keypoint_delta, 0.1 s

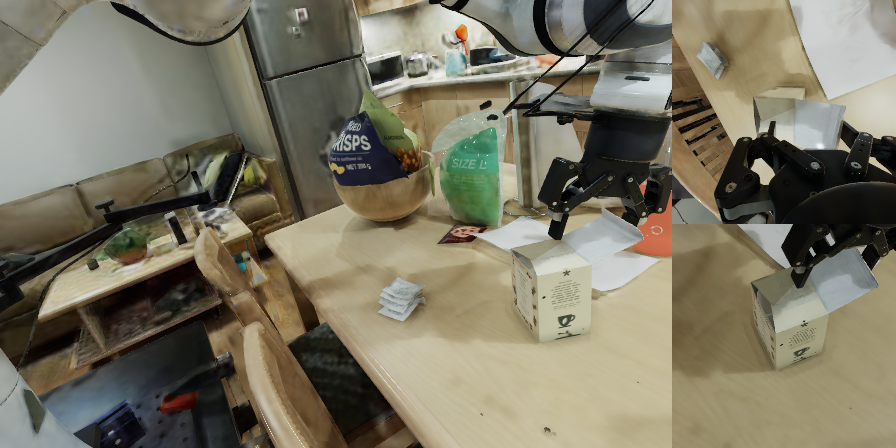R 272 297 464, -29 96 -1, 96 29 3, 88. Camera 416, -9 39 92, 97 23 0

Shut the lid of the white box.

R484478498503502500495499499
